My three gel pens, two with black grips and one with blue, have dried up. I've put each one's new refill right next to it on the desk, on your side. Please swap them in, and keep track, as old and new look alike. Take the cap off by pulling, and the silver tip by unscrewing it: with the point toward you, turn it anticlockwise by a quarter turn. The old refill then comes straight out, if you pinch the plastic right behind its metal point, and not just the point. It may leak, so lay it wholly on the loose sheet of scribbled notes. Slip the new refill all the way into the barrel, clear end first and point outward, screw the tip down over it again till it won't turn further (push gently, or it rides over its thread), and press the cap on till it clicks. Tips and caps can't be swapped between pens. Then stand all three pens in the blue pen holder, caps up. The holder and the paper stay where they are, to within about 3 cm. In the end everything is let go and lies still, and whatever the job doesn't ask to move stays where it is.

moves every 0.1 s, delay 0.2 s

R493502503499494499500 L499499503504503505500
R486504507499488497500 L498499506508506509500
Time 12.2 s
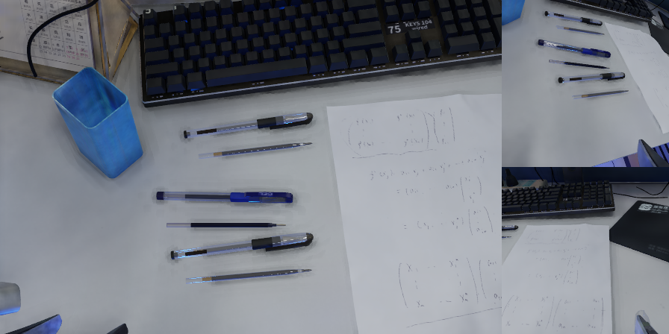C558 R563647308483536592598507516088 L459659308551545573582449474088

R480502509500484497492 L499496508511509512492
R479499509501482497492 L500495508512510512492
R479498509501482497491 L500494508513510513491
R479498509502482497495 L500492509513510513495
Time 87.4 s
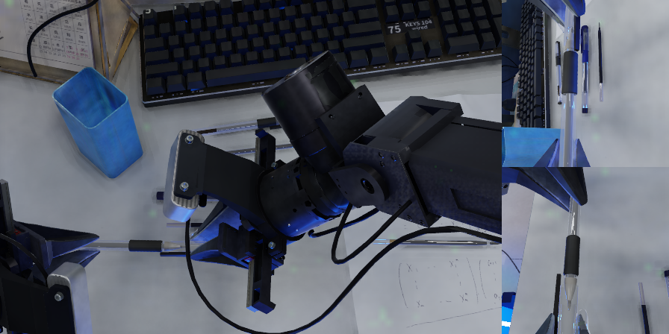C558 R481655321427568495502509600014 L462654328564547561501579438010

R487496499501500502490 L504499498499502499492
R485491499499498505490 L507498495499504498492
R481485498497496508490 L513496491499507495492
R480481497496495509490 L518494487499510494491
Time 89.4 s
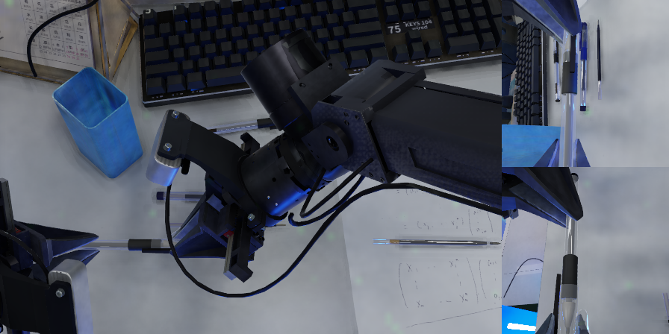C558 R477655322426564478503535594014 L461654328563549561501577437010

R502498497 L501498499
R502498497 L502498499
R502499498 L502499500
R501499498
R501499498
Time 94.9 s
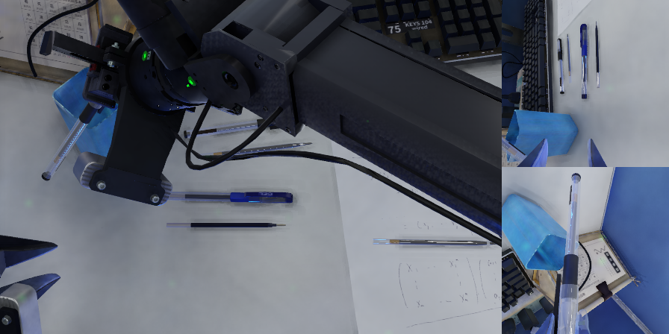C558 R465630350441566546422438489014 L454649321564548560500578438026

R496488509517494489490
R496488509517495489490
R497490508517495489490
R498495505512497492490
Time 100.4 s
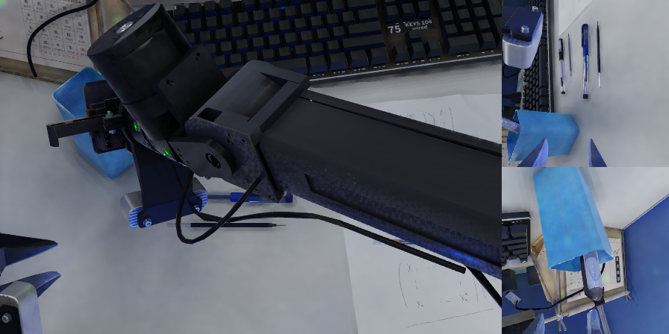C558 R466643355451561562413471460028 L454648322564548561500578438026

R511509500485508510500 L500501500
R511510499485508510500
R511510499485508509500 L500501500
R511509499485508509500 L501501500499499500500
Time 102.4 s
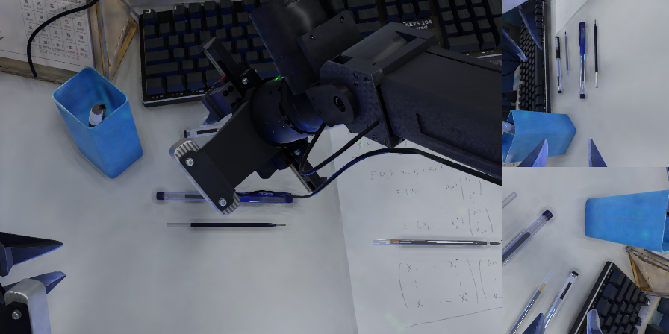C558 R486658354442575532445435552028 L455650322562549560500577437026

R509504493483509507500
R510503492483509507500 L501500500
R510503492483509507500
R509502492483509507500
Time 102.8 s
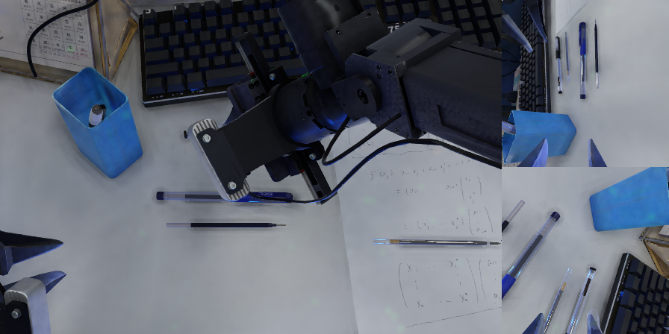C558 R490659352439575525457442570028 L455649322563550560500577436026

R508502492483509507500 L501500501
R509502491483509506500
R509502491483509506500
R509501491482509506500
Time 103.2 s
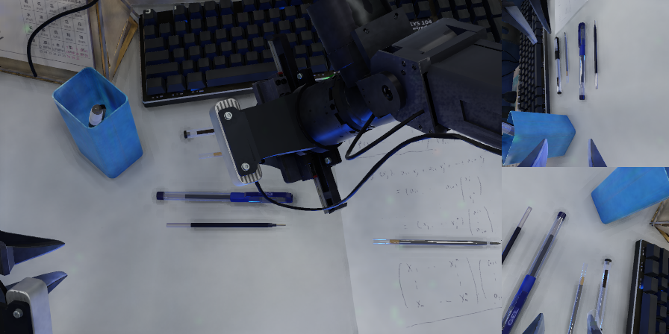C558 R494660351436574519471453584028 L456649322563550560500577436026

R508501491482509507500
R508500491482509507500 L501501501
R508500491482509507500
R509501491481509507500
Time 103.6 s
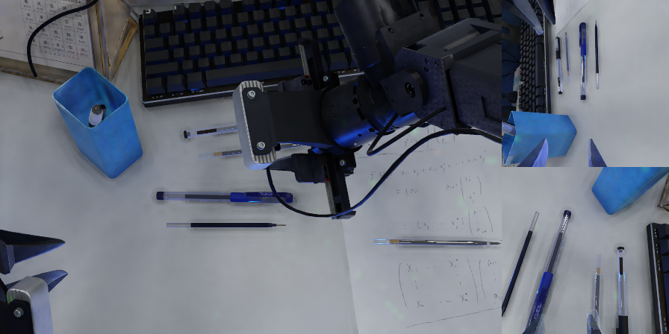C558 R498661349433573513485469594028 L456649323562550560500577436026

R510503491480510507500
R508507491483508506500
R505511492486506505500 L501501500499500501500
R501512495492503504500
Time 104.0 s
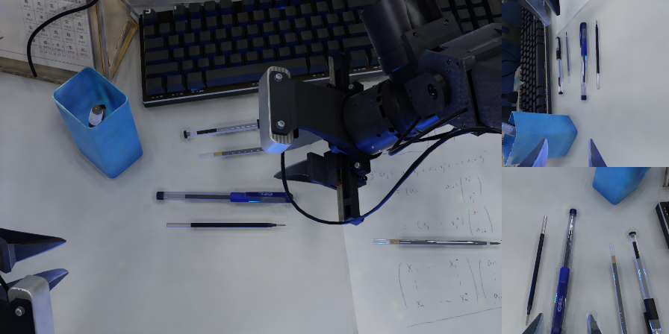C558 R501662347429570507498488599028 L456649323562549560500577437026

R499514497495501502500
R499515497497500501500
R498513496497500501500
R498511496497500501500
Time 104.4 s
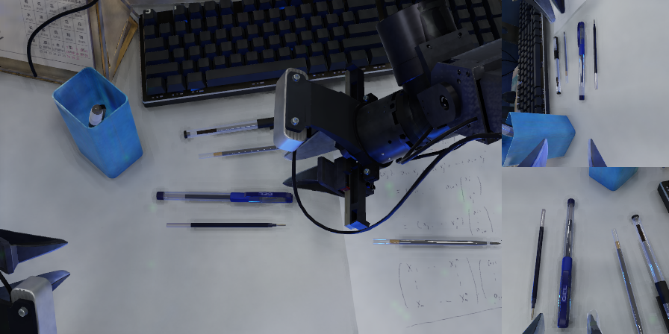C558 R503665347428569506504495600028 L456650323562550560499577436026

R498510497497499501500
R499511496497499501500
R499511496
R498507497
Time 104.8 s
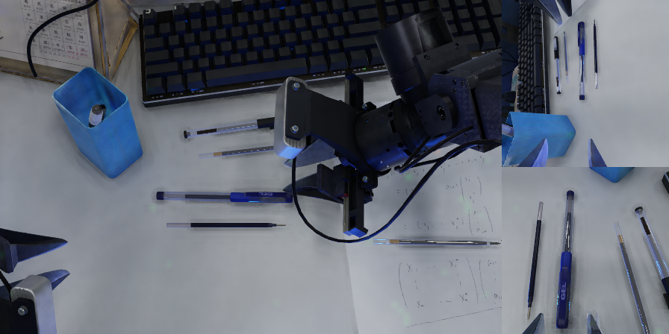C558 R503669347428569506505496600028 L456650323562551560499577436026

R498505496
R499503496
R499503496
R499503496
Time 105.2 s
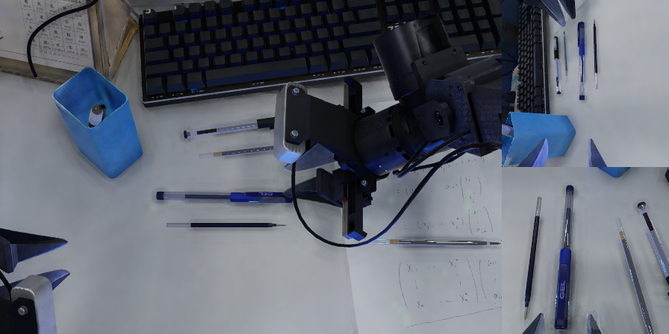C558 R503670347428569506505496600028 L456650323562551560499577436026

R499503496
R499502497
R500501497
R500501498
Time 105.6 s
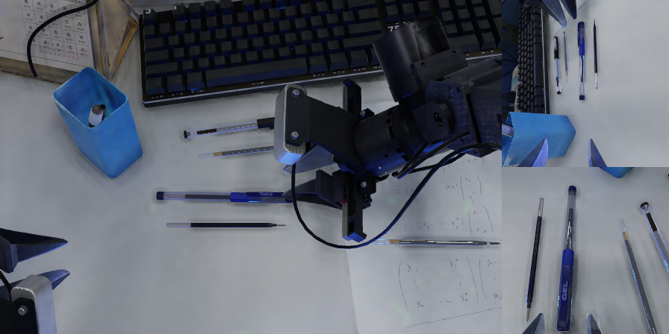C558 R503671347427568505504497600028 L456650323562551560499577436026

hold
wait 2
R493507500500500500495
R486513500500500500495
R487515500
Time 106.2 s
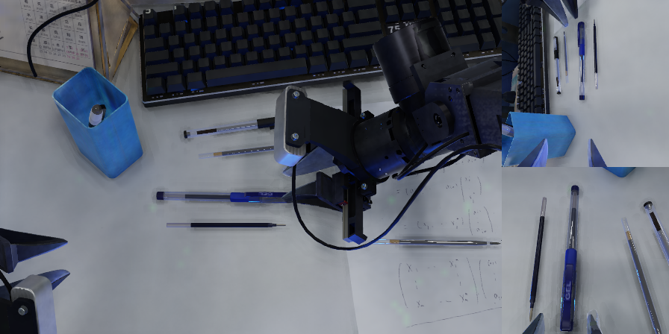C558 R503671346427568504504499600027 L456650323562551560499577436026

R492512503
R497507505
R499505504
R500502504
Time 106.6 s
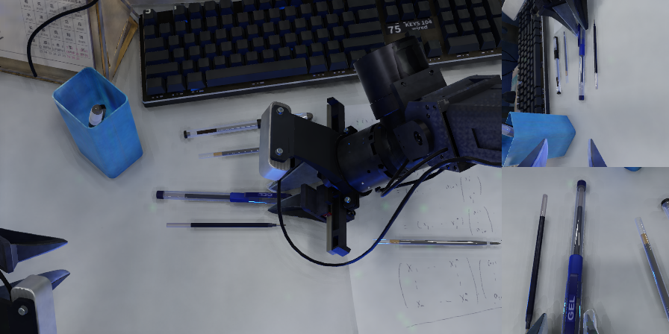C558 R499677345426568502503500600024 L456650323562551560499577436026

R501502503
R501501502
R501501502
R500500503502500499477
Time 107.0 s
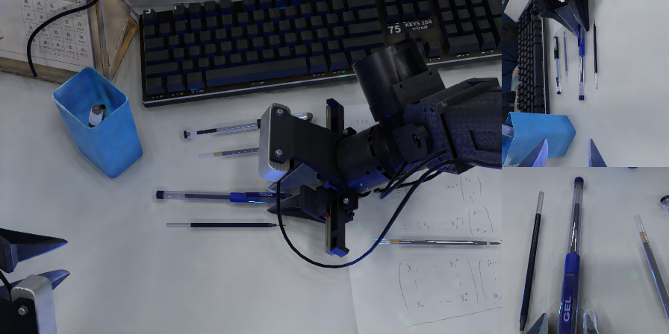C558 R499677345426568503503500600024 L456650323562551560499577436026

R500500503502500499477
R500500502501500499487
R500500501501500500487
R500500501501500500487
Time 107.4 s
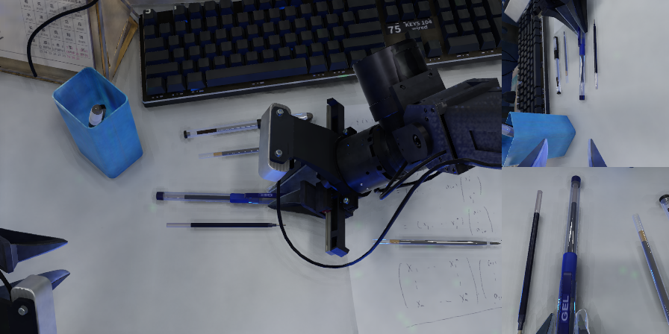C558 R499677346427568503504499600014 L456650323562551560499577436026

R499483496
R499467491
R495463479
R493470470
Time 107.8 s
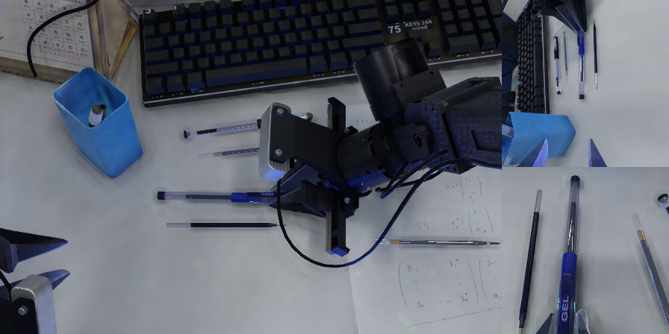C558 R499675345427568504504498600014 L456650323562551560499577436026

R494482468498499501490
R492482471
R490480471
R489481475501499502490
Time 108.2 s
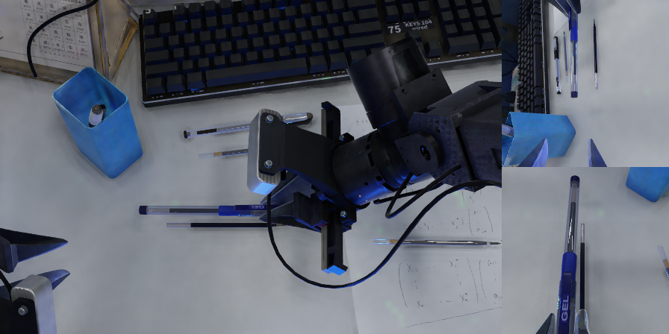C558 R497665335427568503502499600014 L456650323562551560499577436026

R481483480
R477486485
R476488486
R479488493
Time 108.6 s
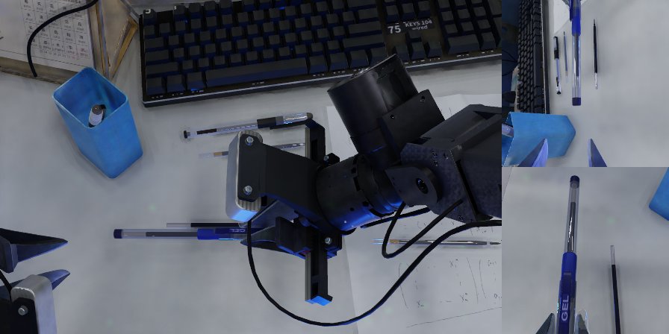C558 R492660326426568502501498600014 L456650323562551560499577436026

R481489498
R483491500
R486495499
R489497499
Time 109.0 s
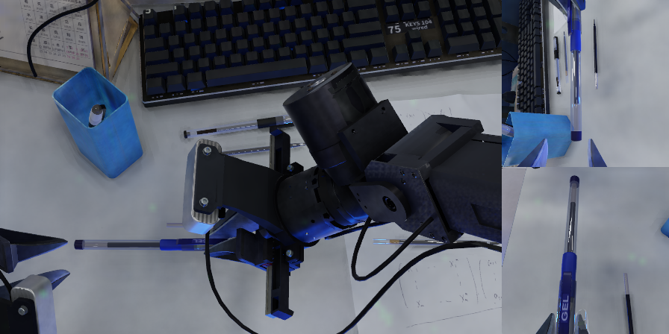C558 R484657322426567502501498600014 L456650323562551560499577436026

R490496499
R490496499
R491496500
R491497499
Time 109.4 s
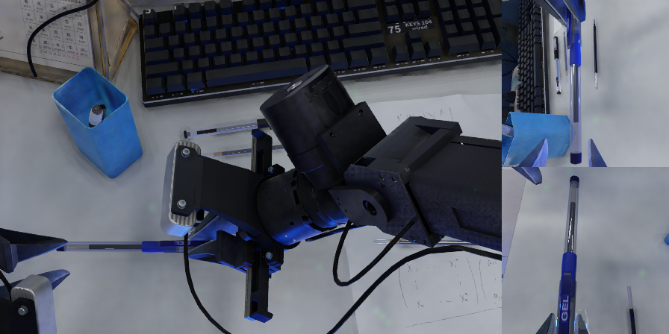C558 R480656322426568502501498600014 L456650323562551560499577436026

R493497499
R495497500
R497497501
R498498501
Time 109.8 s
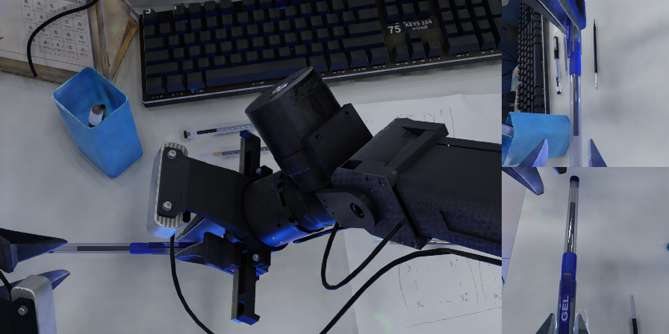C558 R478656321426568502501498600014 L456650323562551560499577436026

R498498501
R498498501
R499499500
hold
hold
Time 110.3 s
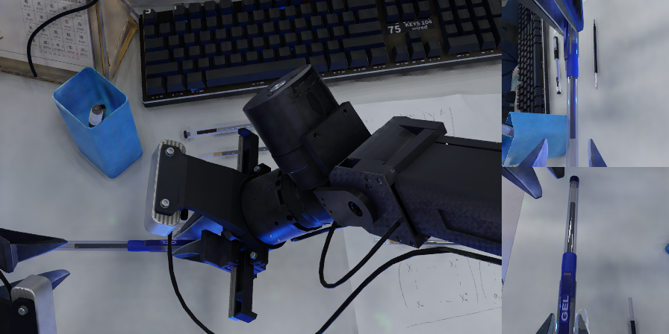C558 R478655322426567503502498600014 L456650323562551560499577436026

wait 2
L507505506500499499493
L514510513500499498493
L514510515500499499495
L511507513
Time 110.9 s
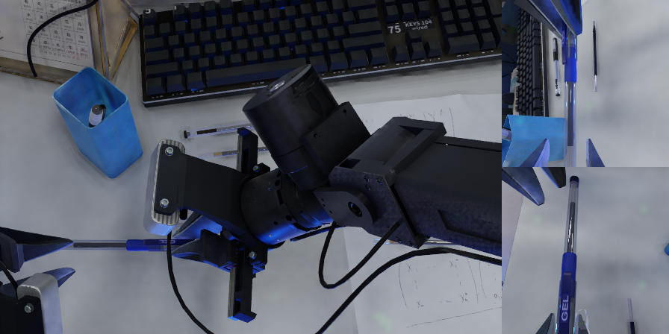C558 R478655322426567503502498600014 L458651324563551559500576435022

L506503508
L502501505
L500500503501499500494
L500500501501499500494
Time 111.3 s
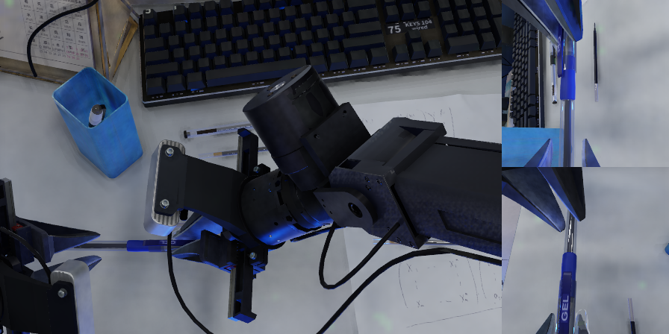C558 R478655322426567503502498600014 L462654327563551559500576435019

hold
hold
hold
hold
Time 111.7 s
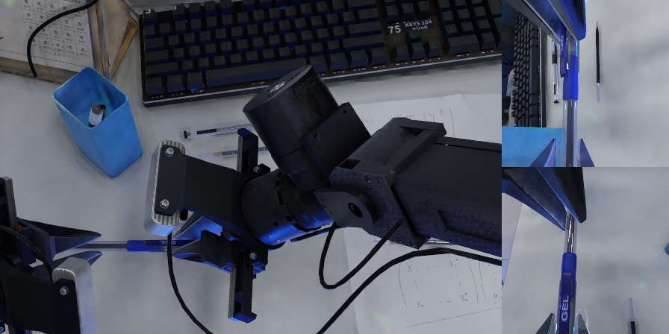C558 R478655322426567503502498600014 L462654328562550560501576435014

L500500500500500500487
L500500500500500500487
L500500500500500500492
L500500500500500500492
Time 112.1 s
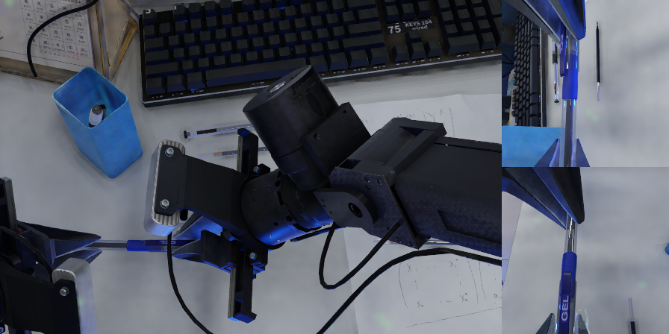C558 R478655322426567503502498600014 L462654328562550560501577436009

L500500500500500500492
R509500500
R519500500
R531500500
R539501501 L496501503
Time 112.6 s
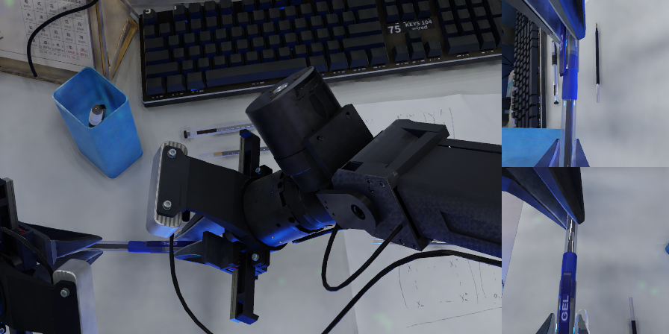C558 R479655320425566502501498600014 L463653327564549559500576436009

R533504504 L491504506500495503492
R518517504 L495502503
R506529503 L502499499
R505526505500500500490 L503499498
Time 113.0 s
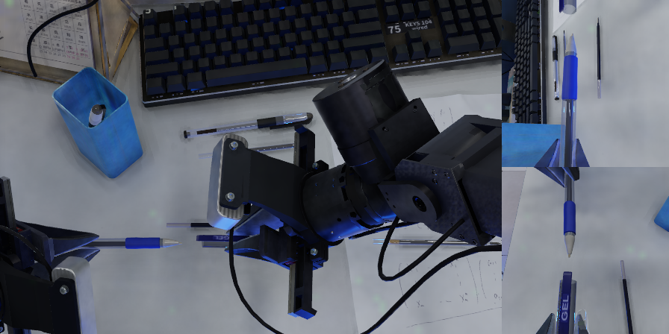C558 R490656322426567503503498600014 L461654328561550561501577436009

R502527507 L503499498
R498530510 L502499498
R499537508 L502499499
R499529505 L501500499
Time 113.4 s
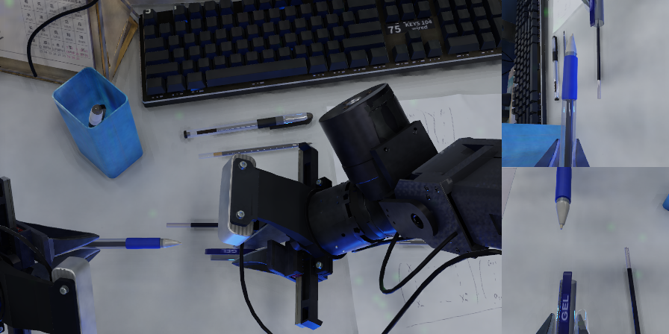C558 R491665323425566503503499600014 L461654328561550561501577436009

R499520505
R500512503
R501508502 L500500499
R501504501 L499500499500501501492
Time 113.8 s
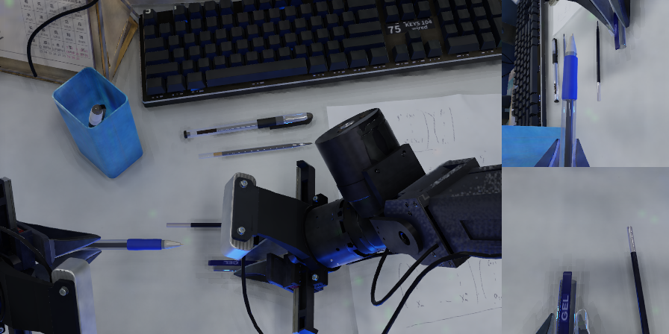C558 R490675325425567503503499600014 L462654328562550560501576436009

R501504501
R502503501500500501514
R502503501500500500514
R501503500500500500511
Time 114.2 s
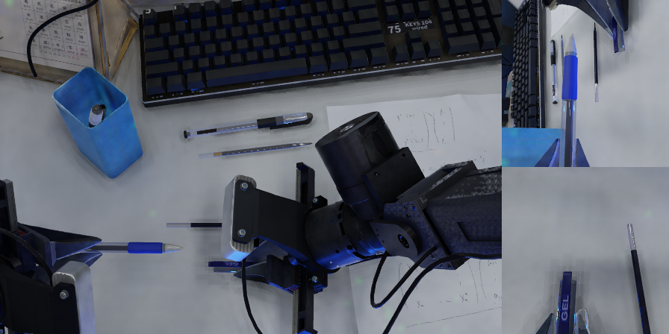C558 R490676325425566503503498600015 L462654327563550560500576436009

R502503501
R501502501
R501502500
hold
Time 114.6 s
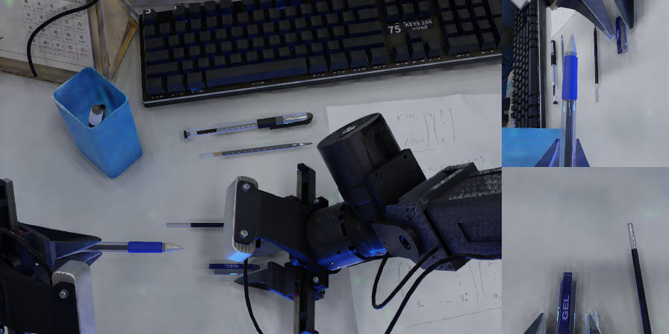C558 R491676325425566503503498600026 L462654327563550560500576436009

R498486499499500500500
R496471498
R496470498
R491470496497500499500
R490475492494500498500
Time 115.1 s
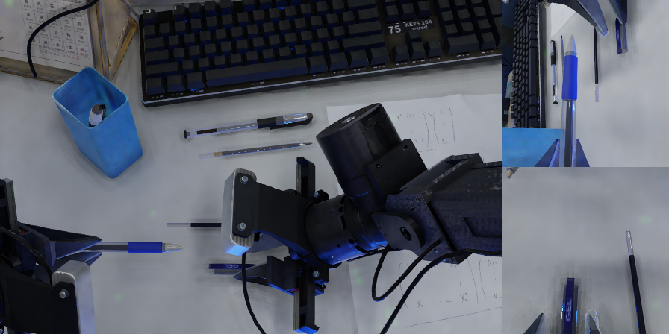C558 R490671325425566503502498600026 L462654327563550560500576436009

R488473492495500498500
R493483495497501499500
R495487496497501499496
R495487497497501499500
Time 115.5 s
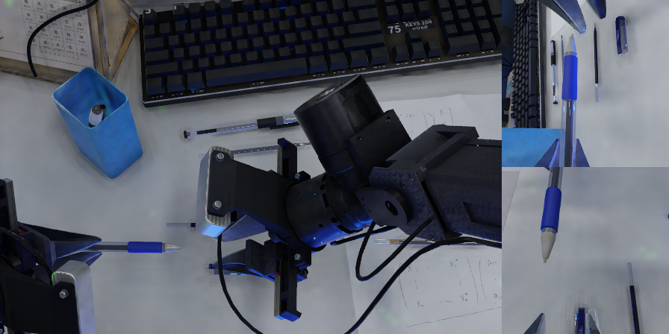C558 R486662323425566499501502600026 L462654327563550560500576436009

R494484497
R495485497498501499500
R496488498
R496489499
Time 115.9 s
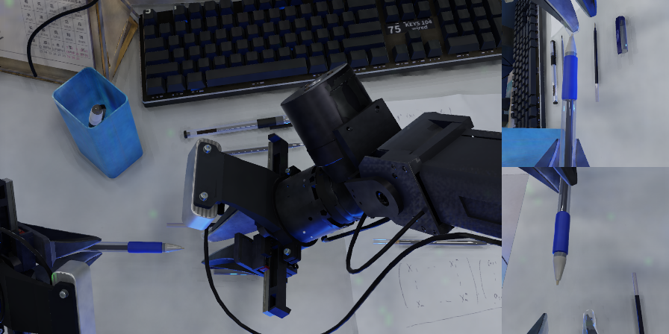C558 R484659322426567497501506600023 L462654327563550560500576436009

R497489498499500499500
R496488498
R497489498499501500500
R498492499
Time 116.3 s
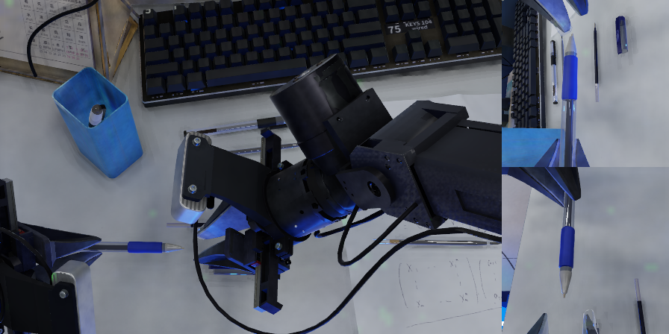C558 R483656322426568496501507600023 L462654327563550560500576436009

R499494500
R499495500
R499495500
R500495500
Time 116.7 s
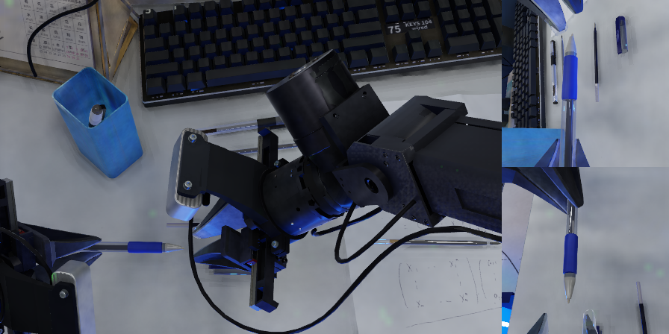C558 R482655321426568496502509600023 L462654327563550560500576436009

R500497501
R500498501
hold
hold
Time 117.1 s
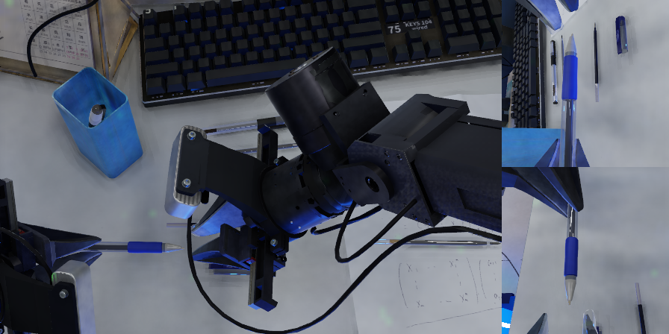C558 R482654321426567496502508600023 L462654327563550560500576436009

hold
R490502500499499502494
R480505500499498503494
R481506499499498503500
R490505498
R496501500
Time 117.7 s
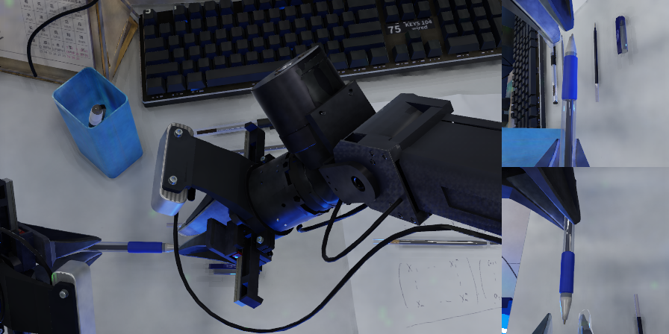C558 R477655321425566495501508600017 L462654327563550560500576436009

R497501500
R498502500
R498502499
R499502499
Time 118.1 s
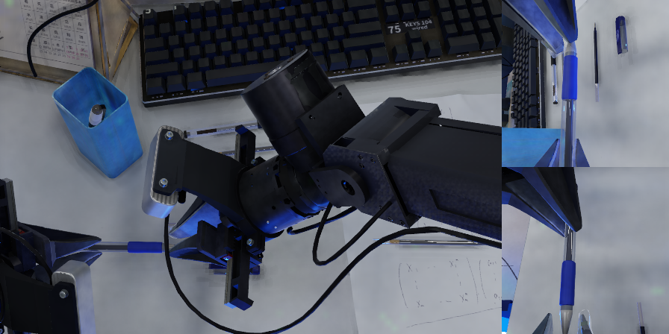C558 R477654322425566495501508600017 L462654327563550560500576436009

R499501500500500500483
R500501500500500500483
R500501500500500500494
R500501500500500500494
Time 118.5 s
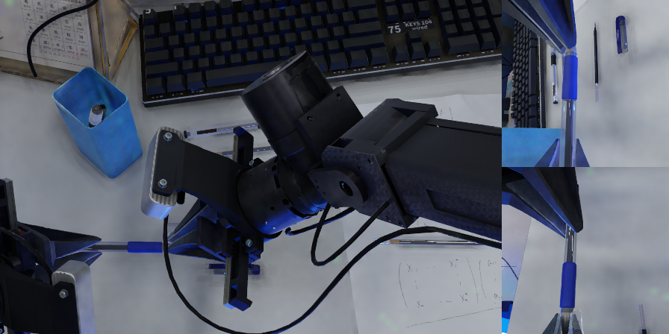C558 R476655322424565495501509600007 L462654327562550560500576436009

R500501500500500500494
R501500500508500500494 L500501500492499500492
R501501500516501500494 L500501499484499500492
R502500500522501499494 L500501499479499500492
R501500501524501499494 L500502499478498500492
R502501501523501499494 L500502499478498500492
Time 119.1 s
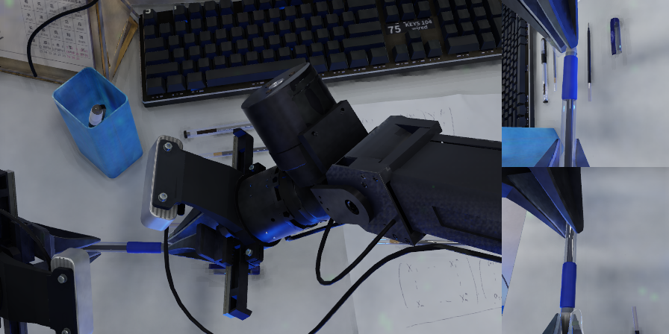C558 R476655322424565503501498600007 L462654328562558553500568427009

R502501501523501499494 L500503498478498500492
R502500501523501499494 L500502498478499500492
R502500500524501499494 L499502498478499500492
R502499500524501499494 L499501497478499500492
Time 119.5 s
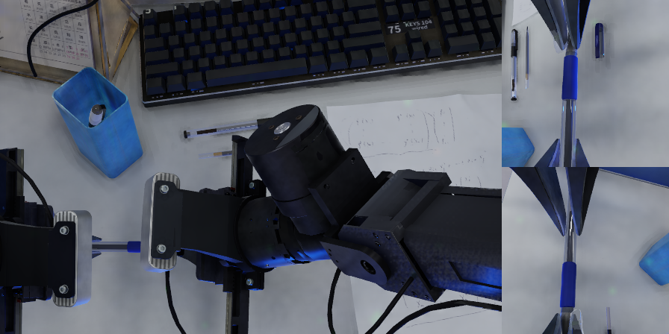C558 R476655322424561522502469595007 L462656328562570536500545411009

R501499501523501499494 L500501497478498500492
R501499501523501499494 L500501497478498500492
R501499501523501499494 L500501497478498500492
R500498500524501500494 L500501496478499500492
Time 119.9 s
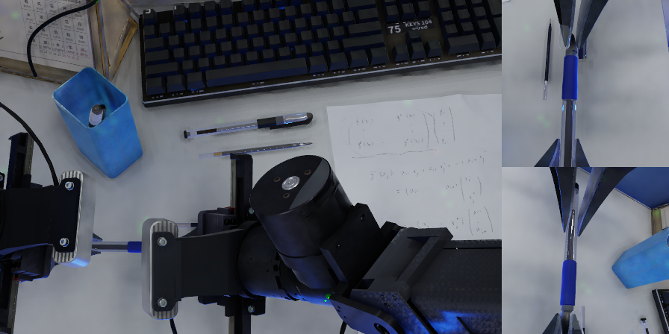C558 R477656322425553539502443582007 L462657328561578516501520402009

R500498500524500500494 L500500496478499500492
R510498500516500500494 L500500495485499499492
R521498500507500500494 L501500496493499499492
R524501502498500500494 L501499496497499499492
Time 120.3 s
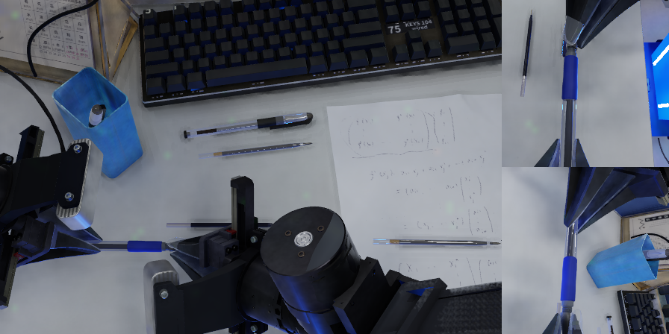C558 R478657321426542553502423564007 L462659327560580497502495400009

R522503504492500501494 L501499497
R518509505485501500494 L501500498506500499492
R516513503481501500494 L501500498514501499492
R515514503479501499494 L501499500520501499492
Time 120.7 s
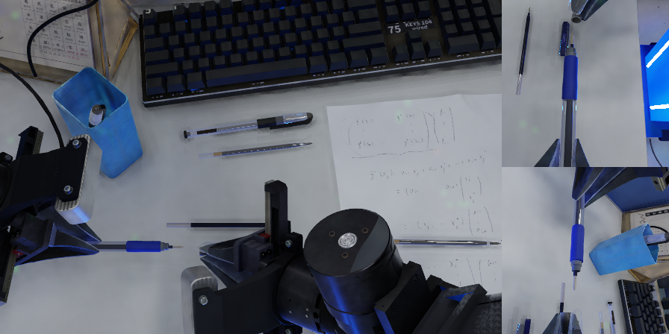C558 R485658322425544550501425566007 L461659327561579496503493400009

R514513502479500500494 L501499503522501499492
R514513502479500500494 L500499503522501499492
R514514502479500500494 L500499504523501499492
R514516502479500499494 L500499504523501499492
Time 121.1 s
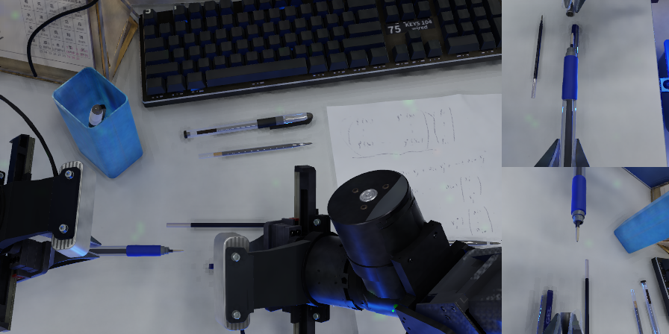C558 R491663323426555538501445583007 L462658326561578514503516401009

R514517501478500499494 L501498504523501499492
R514517500478500499494 L501498504523501499492
R515517500478500499494 L500497505523501499492
R515516500478500499494 L500497505523501499492
